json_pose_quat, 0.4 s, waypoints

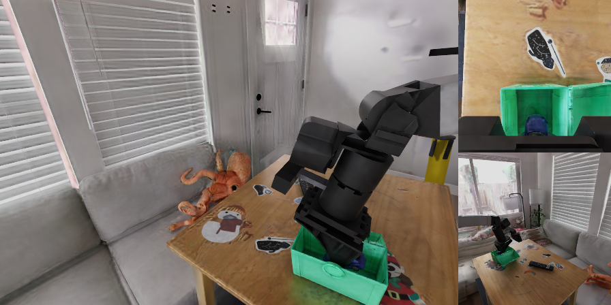R 445 211 45, 28 6 -96, 23 -97 0, 29. Camera 355 521 358, 71 -61 -36, -67 -74 -8
{"arm": {"position": [0.445, 0.211, 0.045], "rotation": [0.015, -0.983, -0.116, -0.144], "gripper": 0.029}}

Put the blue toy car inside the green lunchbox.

{"arm": {"position": [0.454, 0.215, 0.044], "rotation": [0.021, -0.979, -0.115, -0.165], "gripper": 0.018}}
